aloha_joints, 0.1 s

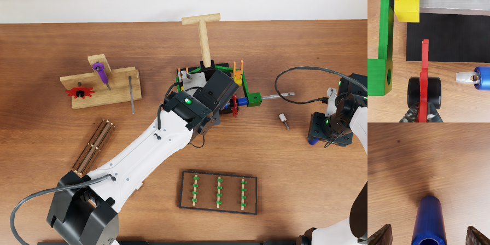R joints -15 98 62 -47 0 0, 314 -328 58, 14 -3 -99, -26 -97 -1, 51. L joints -40 100 85 -52 -19 -46, 345 25 163, 48 2 -88, 13 -99 5, 4. Camera 25 41 881, 37 2 -93, 0 -100 -2
[-0.706, 1.753, 1.475, -0.914, -0.337, -0.800, 0.04, -0.262, 1.715, 1.090, -0.814, -0.008, 0.008, 0.55]

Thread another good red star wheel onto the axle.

[-0.709, 1.824, 1.511, -0.914, -0.361, -0.804, 0.00, -0.262, 1.715, 1.090, -0.814, -0.008, 0.008, 0.54]
